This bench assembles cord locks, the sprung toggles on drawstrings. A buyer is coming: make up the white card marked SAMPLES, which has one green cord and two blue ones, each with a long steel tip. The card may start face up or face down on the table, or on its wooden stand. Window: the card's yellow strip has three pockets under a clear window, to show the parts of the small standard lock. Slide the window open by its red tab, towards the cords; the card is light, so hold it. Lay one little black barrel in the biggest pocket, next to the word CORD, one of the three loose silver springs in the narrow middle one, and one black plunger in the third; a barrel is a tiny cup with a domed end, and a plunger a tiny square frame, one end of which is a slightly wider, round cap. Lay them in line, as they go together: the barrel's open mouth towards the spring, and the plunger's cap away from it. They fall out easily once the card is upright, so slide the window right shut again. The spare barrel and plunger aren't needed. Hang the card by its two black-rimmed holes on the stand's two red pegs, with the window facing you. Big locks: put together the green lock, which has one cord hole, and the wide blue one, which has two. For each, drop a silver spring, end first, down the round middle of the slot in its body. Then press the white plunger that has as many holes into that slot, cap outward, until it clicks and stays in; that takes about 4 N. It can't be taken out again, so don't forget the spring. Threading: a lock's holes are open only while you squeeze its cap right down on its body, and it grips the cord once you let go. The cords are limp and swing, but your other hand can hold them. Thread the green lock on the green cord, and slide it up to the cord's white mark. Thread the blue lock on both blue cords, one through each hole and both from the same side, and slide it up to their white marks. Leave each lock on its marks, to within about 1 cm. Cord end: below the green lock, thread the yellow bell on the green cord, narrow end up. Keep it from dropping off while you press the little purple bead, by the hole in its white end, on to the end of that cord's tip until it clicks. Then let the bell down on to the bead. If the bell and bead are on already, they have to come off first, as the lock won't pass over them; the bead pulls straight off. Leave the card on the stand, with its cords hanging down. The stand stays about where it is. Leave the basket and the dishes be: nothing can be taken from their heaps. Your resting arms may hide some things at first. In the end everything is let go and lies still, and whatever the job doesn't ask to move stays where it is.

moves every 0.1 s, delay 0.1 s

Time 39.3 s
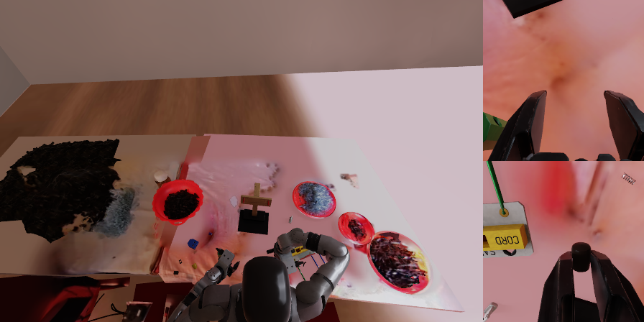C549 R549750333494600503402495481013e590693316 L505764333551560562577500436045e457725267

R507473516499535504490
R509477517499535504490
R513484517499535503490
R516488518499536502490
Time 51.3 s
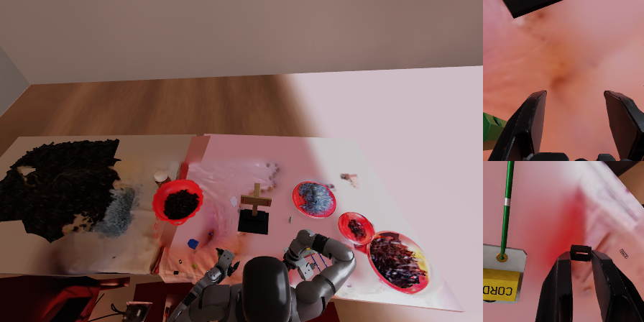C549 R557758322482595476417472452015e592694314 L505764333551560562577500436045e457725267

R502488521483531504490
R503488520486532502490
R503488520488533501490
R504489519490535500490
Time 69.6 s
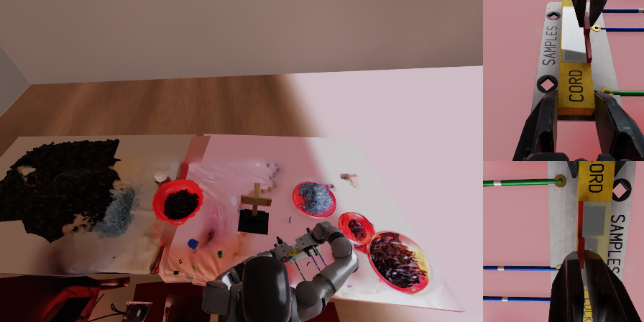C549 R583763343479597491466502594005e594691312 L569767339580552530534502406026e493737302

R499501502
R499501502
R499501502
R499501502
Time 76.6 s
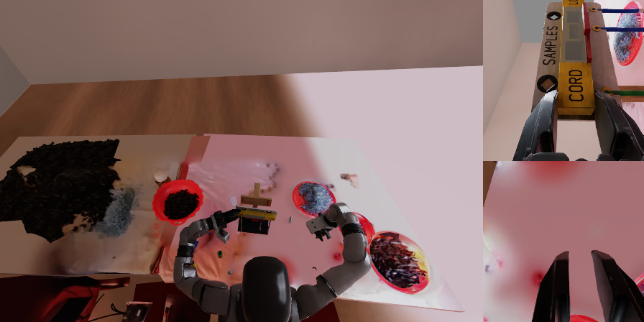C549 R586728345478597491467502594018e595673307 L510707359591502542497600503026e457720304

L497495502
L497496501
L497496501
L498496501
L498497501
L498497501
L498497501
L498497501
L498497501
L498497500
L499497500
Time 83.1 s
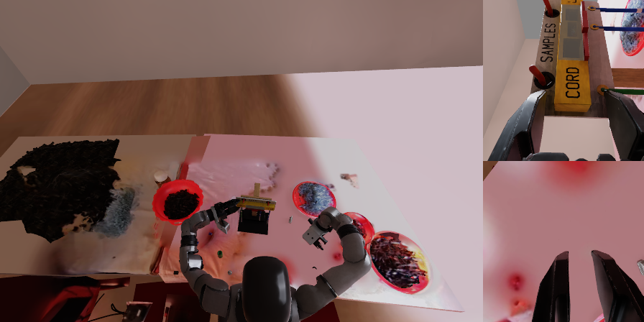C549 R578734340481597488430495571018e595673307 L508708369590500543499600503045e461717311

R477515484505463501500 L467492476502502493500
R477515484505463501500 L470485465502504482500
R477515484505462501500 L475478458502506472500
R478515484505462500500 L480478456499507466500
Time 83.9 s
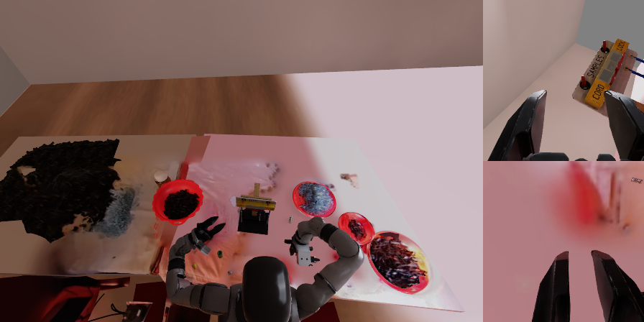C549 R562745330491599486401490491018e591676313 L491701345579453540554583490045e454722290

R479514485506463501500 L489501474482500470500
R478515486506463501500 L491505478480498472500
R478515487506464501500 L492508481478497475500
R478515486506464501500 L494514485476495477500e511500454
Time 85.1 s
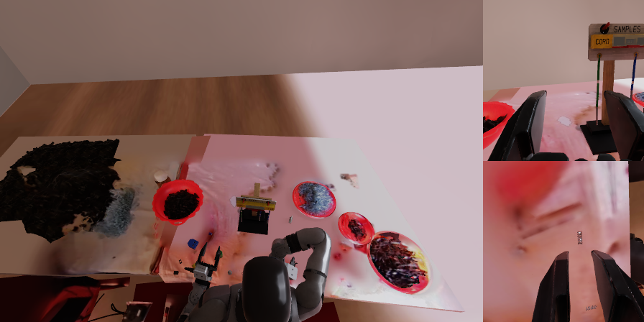C549 R539760315497600498474497404018e573689326 L483720332523482596597502477045e459714250

R499502497501494500500 L505540495466491497500
R502500499 L506542495465491499500e499490496
R502500498 L506544495465491500500e497499502
R502500498 L506547494464492502500
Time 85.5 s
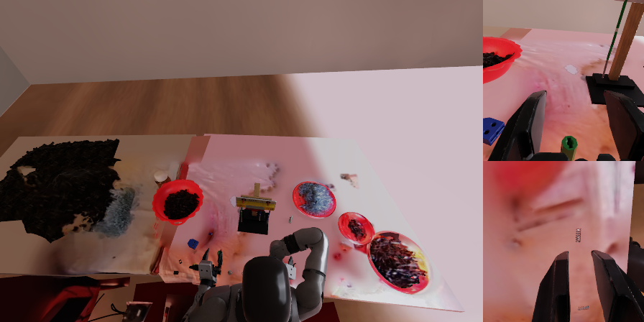C549 R539760315497600499478498403018e572690327 L484734333511520597599493490045e458712250

R501500498 L507548494463493504500
R501500498 L507549493464495505500
R502500498 L507551491464496506500
R502500498 L505545489470497506500
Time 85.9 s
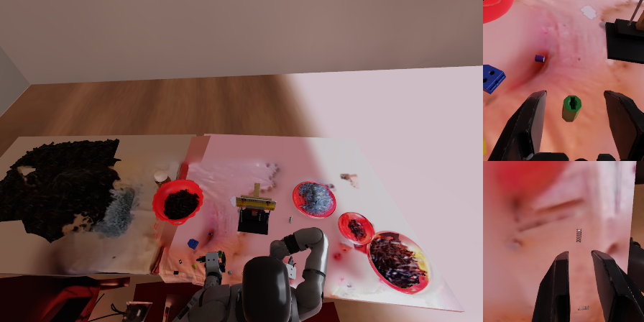C549 R539760315497600499478499403018e572690327 L486749334501555583600497501045e456718259

R501500498 L504538487475498505500
R501500497 L501524488485499503500
R501500497 L501513491492500501500
R501500497 L500506493496500500500
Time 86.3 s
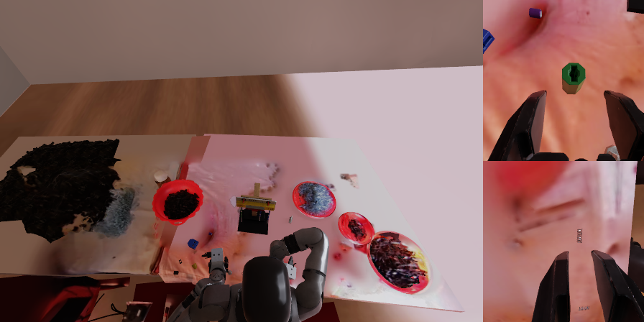C549 R539760315497600500478499403018e572690327 L487758333498571571600501502045e456724266

R501500497 L500503495
R501500497 L499502496
R501500498 L498502498
L498501498
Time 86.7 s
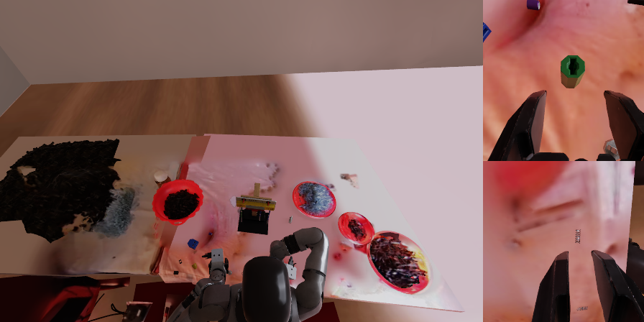C549 R539760314497600499479499402018e572690327 L487758332499572570600500502045e457724267

L499502498
L499501498
L499502497
L499502497
L499501497
L499502497
L499501497
L499501498
R500507500 L499506502500500501496
R500514500500501500500 L499509506
R500520502 L499516510
R499522504 L499520513
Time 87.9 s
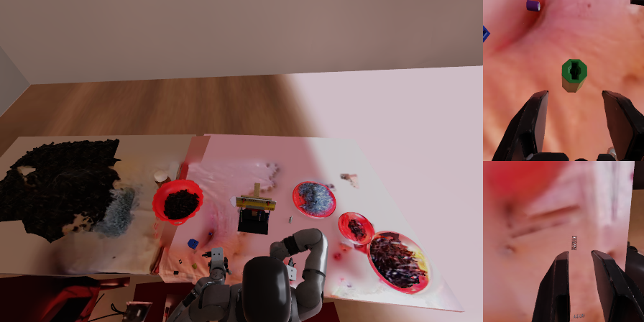C549 R539764313498600498479498402018e572693327 L487760335498572570600501501042e457725268

R499517504 L498519512
R500511504 L498516509
R500505503 L498511505
R499503502 L499508503
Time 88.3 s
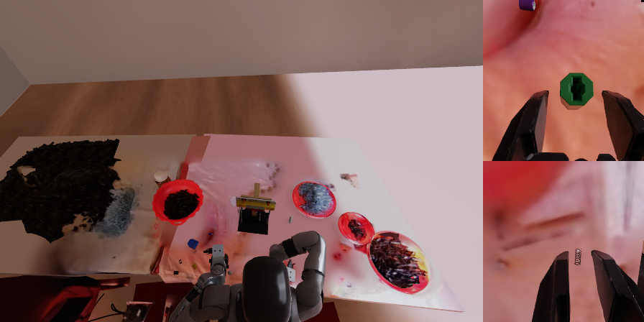C549 R540769314498600499479498402018e572697326 L486766339498572569600501502042e458728271

L499505501
L500503500
L500502499
hold
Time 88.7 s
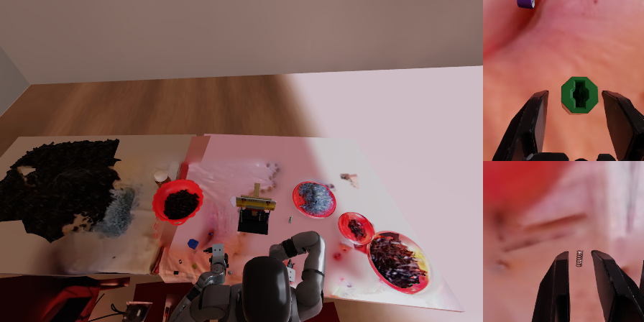C549 R539769314498600499479499402018e571697326 L486767340498572569600501502042e459728272

hold
hold
hold
hold
hold
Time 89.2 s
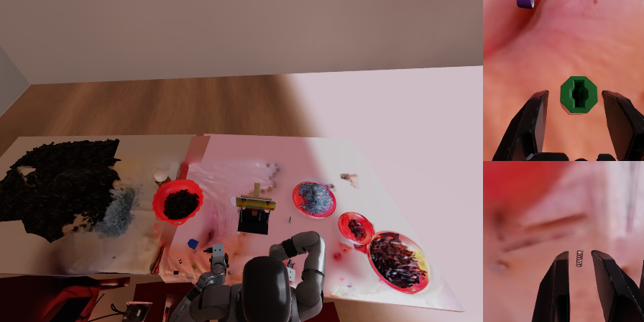C549 R539769314498600499479499402018e571697326 L486767339498572569600501502042e459728272

hold
hold
hold
R499500500500501500482 L500500499500500500467
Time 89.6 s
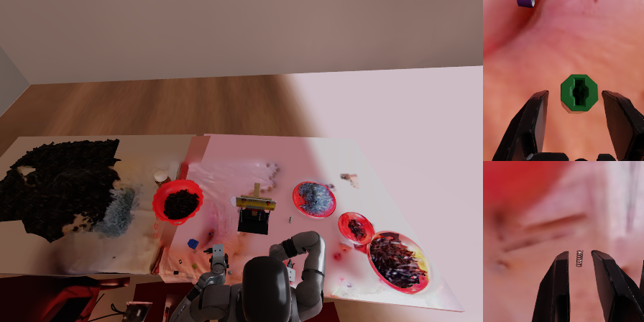C549 R539769314498600499479499402018e571697326 L486767339498572569600501502042e459728272

R499500500500501500482 L500500499500500500467
R500500500500501500493 L500499500500500500481
R500500500500501500495 L500499500500500500489
R500500501500501500495 L500499500500500500489
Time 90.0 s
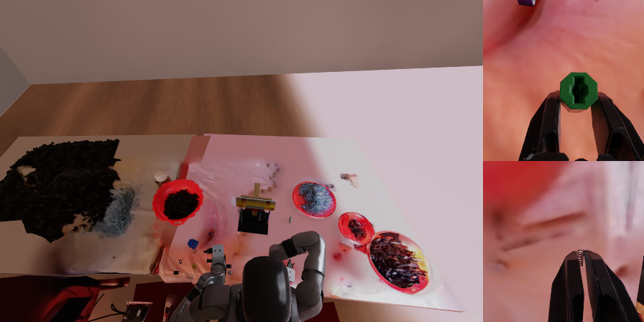C549 R539769314498600499479498402005e571697326 L486767339497572569600501502021e459728272

L501499500500500500489
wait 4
R500493500 L501493501
R500486500 L501487501
R499474499494504502496 L502479503502507497490
R499466497488508505496 L503475505504512495490
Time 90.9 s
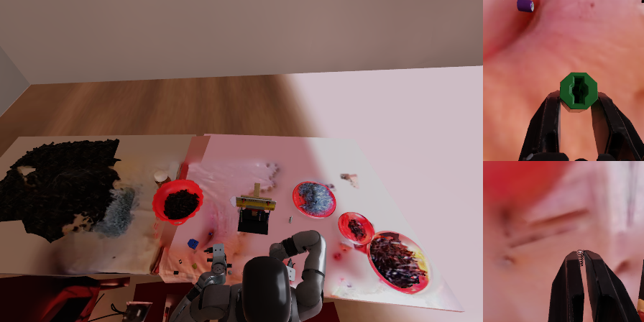C549 R539765315497600498476497403005e573694326 L487763339499572570600501500021e457727272

R498468496480514508496 L507480507506521493490
R496472494475516510496 L513486509508527491490
R495475498473519511496 L513489510510530492490
R495476502474520511496 L512489512512530493490
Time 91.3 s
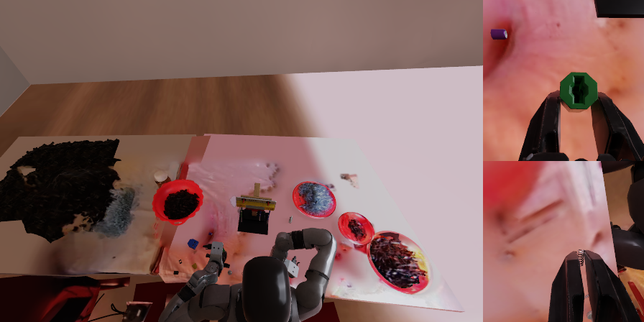C549 R539755313483595472459467415005e579688324 L492758340529565570595491469021e452720273

R495477504475520510496 L512489510513531496490
R495477503475520510496 L513489509512532498490
R495477504475521510496 L514489506512533501490
R495477505474522510496 L516491503510533502490e498499517
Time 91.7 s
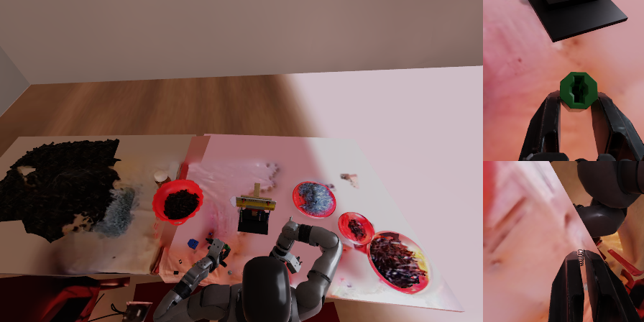C549 R537748314463579451447439442005e582688322 L498754342558554561575494434021e449716276

R495478506474522509496 L517492500509533505490
R495478508475522509496 L517491500507532506490
R494479507475523508496 L517492498506532508490
R494481507474523508496 L517492496504532509490
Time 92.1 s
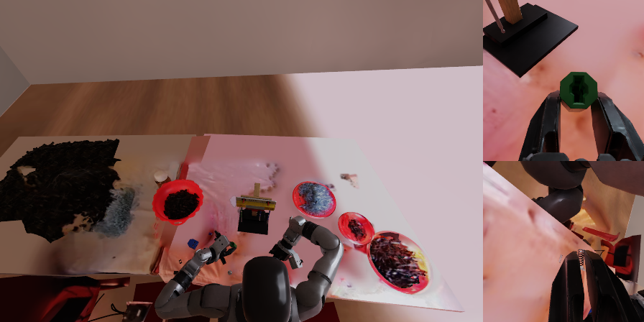C549 R536741317441557443443420479005e584690321 L506750342577552538542505409021e449716285

R491480507473523509496 L518493494502532511490
R491481509473523508496e497504502 L518493493501532512490
R491481510474523508496e497502502 L517494492499531512490
R491483511474524507496 L518494491497530512490
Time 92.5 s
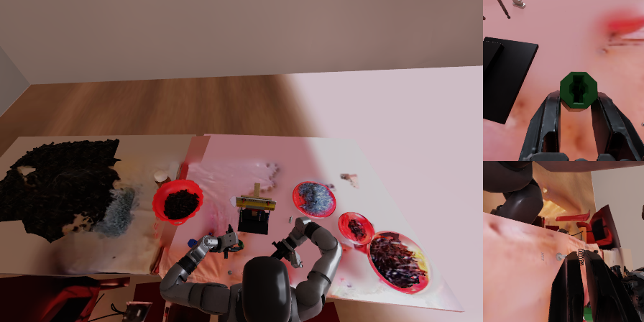C549 R533736319421533448451415521005e583693321 L514746338580560507500512401021e452714298

R490484512473525507496 L517493492495529512490
R490485512472525507496 L517493492495528513490
R490486513473524507496 L511495495495521510490
R489487513473524506496 L508497496496515508490
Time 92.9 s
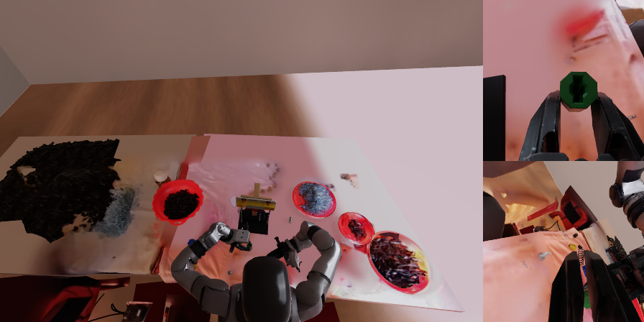C549 R531732322406512467470425558005e583695321 L522742334568569477463506407021e458713311

R488489514473524506496 L502499500497507505490
R488491515473525505496 L500498503
R489493517473525505496 L498498505
R488493518472525504496 L499496506
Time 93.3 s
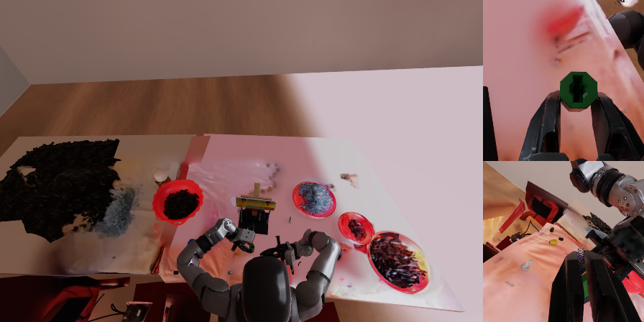C549 R527729327400499493495447585005e582695322 L522743332563571470456501410021e461712315

R488495518472525504496 L499495506
R488496519472525503496 L500495505
R488498519472524502496e502498499 L500496505
R487498520472524502496 L500496505e497491502
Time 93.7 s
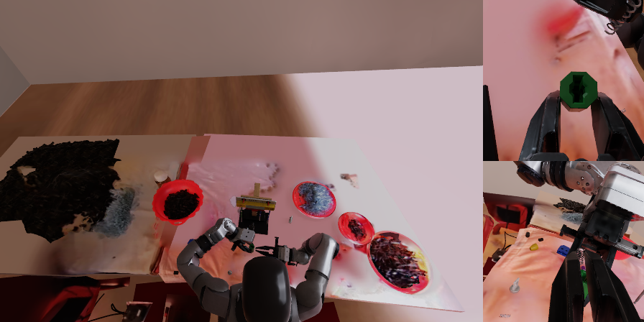C549 R522728332402497522522478595005e580694323 L522743333563572470456500410021e461712315

R489503518476520502496 L500496505e497491502
R490509513481514502496 L500496503
R496511508489508501496e504510497 L501497502
R499510503495504500496e509511493 L500496504
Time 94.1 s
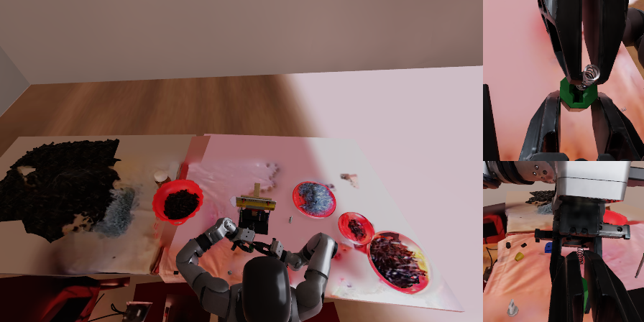C549 R519730336409503540540501591005e580695323 L522743333562572470456500410021e461710315

R500504502 L500496504
R497499500 L500495504
R499498500 L500495504
R500498500 L500496504
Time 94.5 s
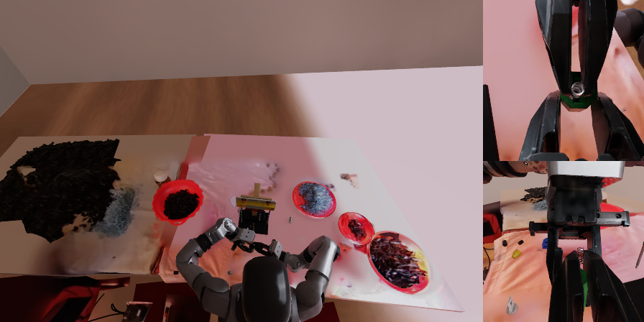C549 R519732337409503542542501591005e581697322 L522743333562572470456500410021e461710315

R500498500 L500496504
L500496504
R500498500 L500496504
L500495504
R500498500 L500496504
L500497503
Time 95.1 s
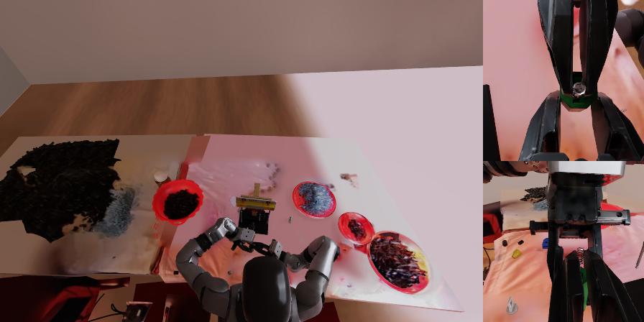C549 R519732337409503542542501591005e581697322 L522743333563572470456501410021e460710315

L499497503
L500497502
L500497502
L500497502
L500497502
L500497502
L500498502
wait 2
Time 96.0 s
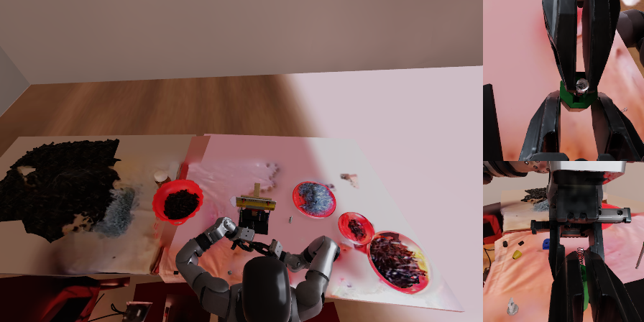C549 R519731337409503542542502591005e582697322 L522742334563572471457502410021e460710315

hold
R501501499499500501496
R502502498
R502504499
R501507499500500501496e510510492
R500507499e511511490
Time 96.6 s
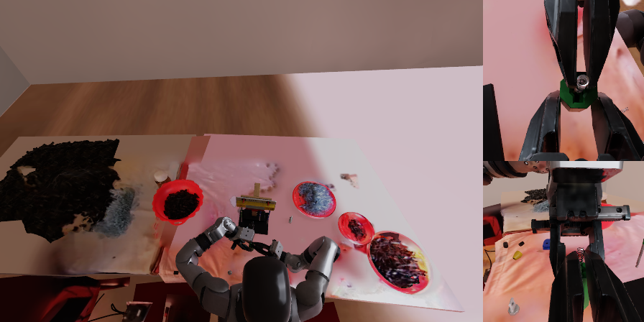C549 R519732336409502542542504591005e582698321 L522742334563572471457502410021e460710315

R500506501
R498502501
R500502501
R500503500
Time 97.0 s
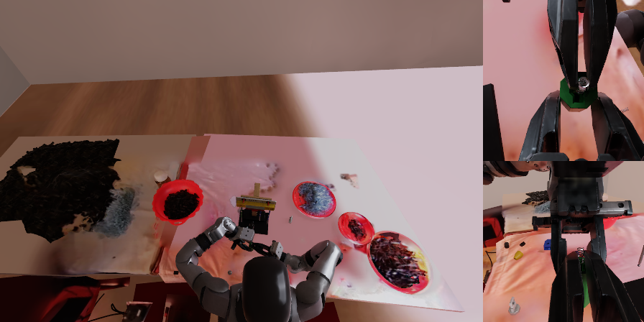C549 R519733337409501542542504591005e584700319 L522742334563572471457502410021e460710315

R500503500
R500503500
R500503500
R500503499
R500503499
R500502499
R500502499
R500502499
R500502499
R500502499
R500503499
R500504499
R500503499
R500503499e504503496
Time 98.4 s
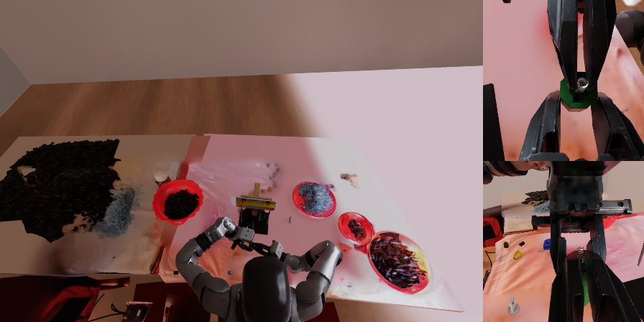C549 R519733337409501542542504591005e585700319 L522742334563572471457502410021e460710315

R499503499e504503497
R499503499
R499503499
R500503499
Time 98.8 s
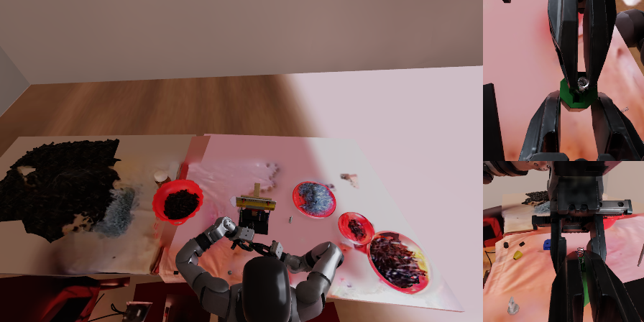C549 R519733337409501542542503591005e585701319 L522742334563572471457502410021e460710315

R500503499
R500503499
R500503499
R500503499
R500503499
R500503500
R500503500
R500503500499500499514
R500503499499500499511
R500503499500500499507
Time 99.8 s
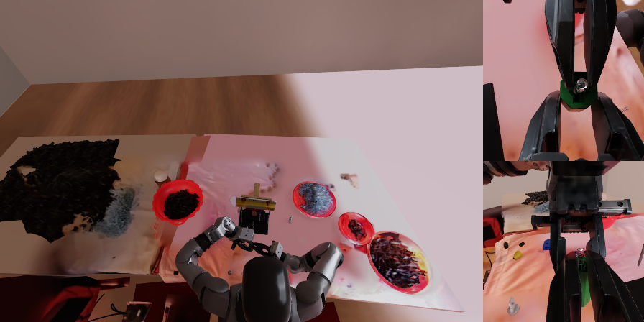C549 R519733337409501542542503591015e585701318 L522742334563572471457501410021e460710315

hold
hold
hold
hold
hold
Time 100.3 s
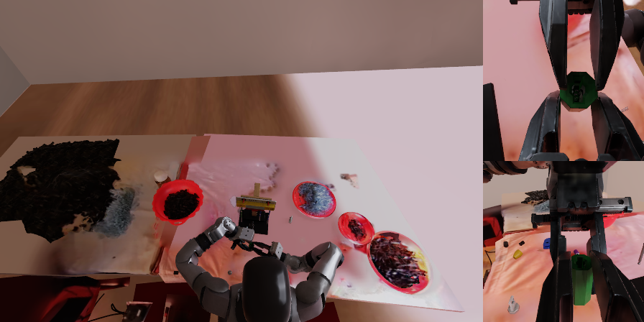C549 R519733337409501542542504590015e586701318 L522742334563572471457502410021e460710315

hold
hold
R506495497500500500523
R511488495499500500523
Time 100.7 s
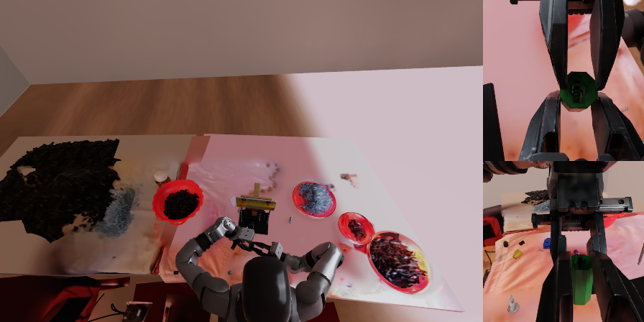C549 R520734337410502543543503590025e586700318 L522742334563572471457502410021e460710315

R513492478499488498513
R511500463499476496500e515488489
R500521455501475491500e511504489
R490537457504480488500
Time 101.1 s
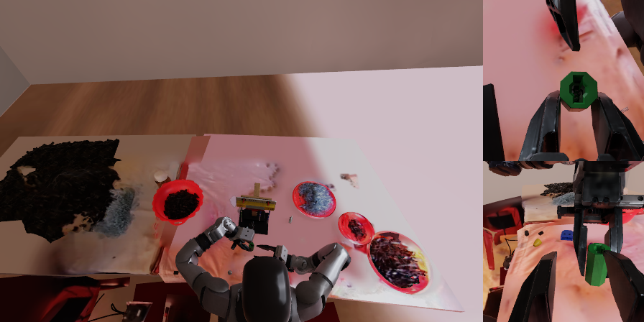C549 R524735327404509526526502597037e589699316 L522742334563572471457502410021e460710315

R472548465503490484500
R466552477502501482500
R461553487496510480500e475533504
R462551493493515479500e469534502
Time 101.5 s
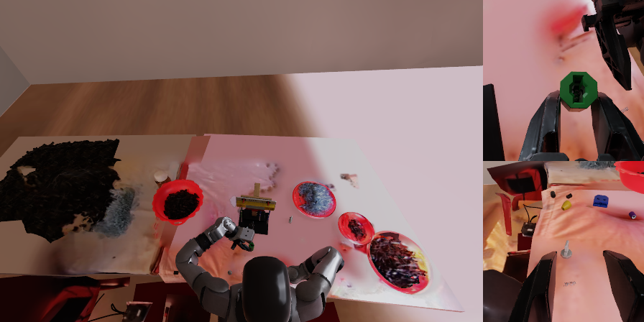C549 R513754315406529519519497598037e584708316 L522742334563572471457502410021e460710315

R470540501492516482500
R478529503493512486500
R491515504495508493500
R497505504497504497500
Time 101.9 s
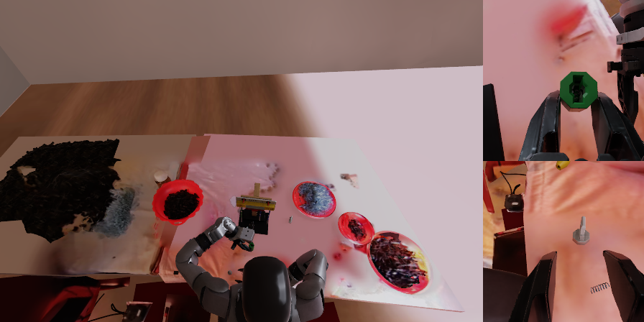C549 R504766315417547529533500594037e576716317 L522742334563572471457502410021e460710315

R499499502
R498497500
R498496500
R497495500
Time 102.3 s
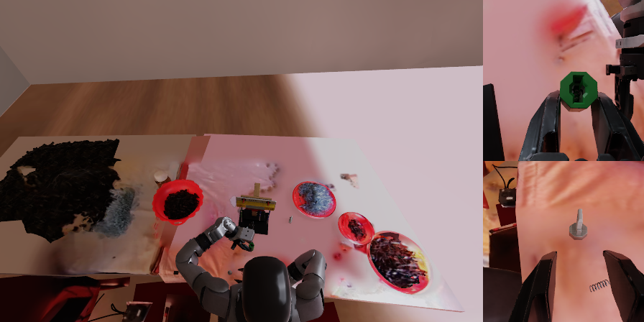C549 R505767316418549530535500594037e575716317 L522742334563572471457502410021e460710315

R497495500
R497495500
R497495499
R497495499
R498496500
R498497500
R498497500
R492500503
R486503505
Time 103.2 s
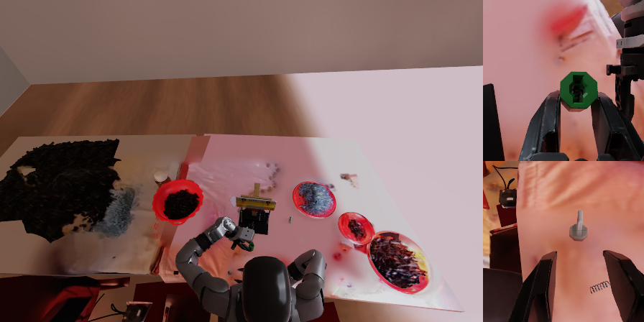C549 R504767316418548530535500594037e574717317 L522742334563572471457502410021e460710315

R482507507
R482509508
R487508508
R491505506
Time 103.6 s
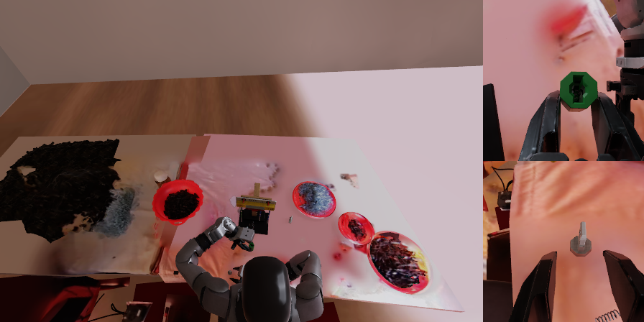C549 R498769318417548530534501594037e570719317 L522742334563572471457502410021e460710315

R496502503
R499502502
hold
hold
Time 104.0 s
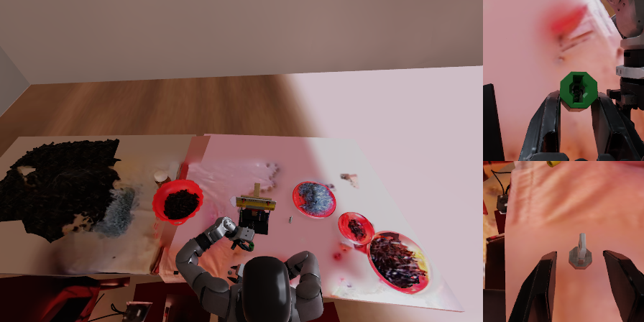C549 R496769318417547530534501594037e569720317 L522742334563572471457502410021e460710315

hold
hold
hold
hold
hold
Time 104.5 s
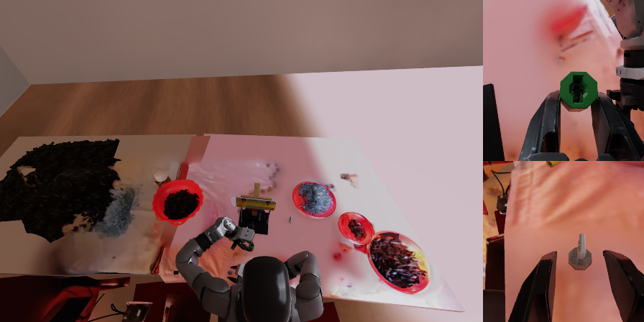C549 R496769319417547530535502594037e569720316 L522742334563572471457502410021e460710315

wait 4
R501502499
R500503499
R500502499
R501502500
R502502500
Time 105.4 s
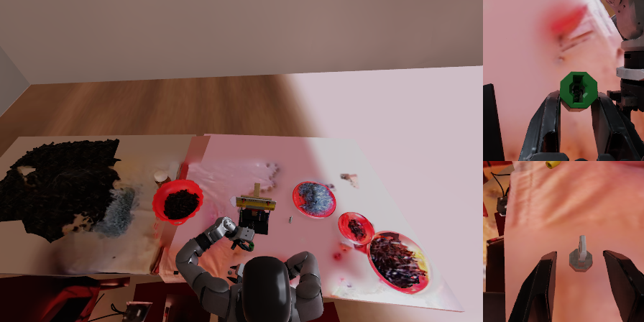C549 R496769319417546530535502594037e568720316 L522742334563572471457502410021e460710315

R502502500
R502502500
R502502500
R502502500
R502502500
R502502500
R501502500
R501502500
R501502500
R501501499
R501501499500500500471
R501502499500500500471
R502502502500502499483
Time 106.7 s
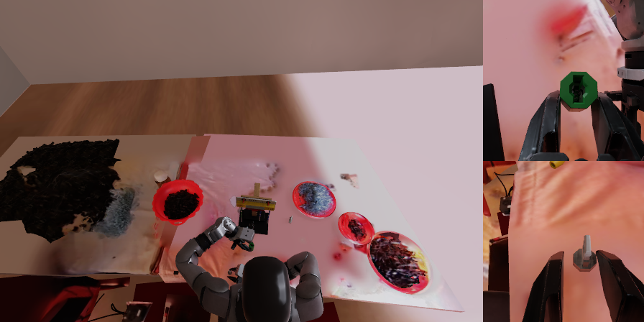C549 R496769317416546529534503594017e568720316 L522742334563572471457502410021e460710315

R502501502500501499492
R502501502500501499492
R502502503501501499492
R502502503
R502501503
R501501502
R502501502
R502496502
R502490502
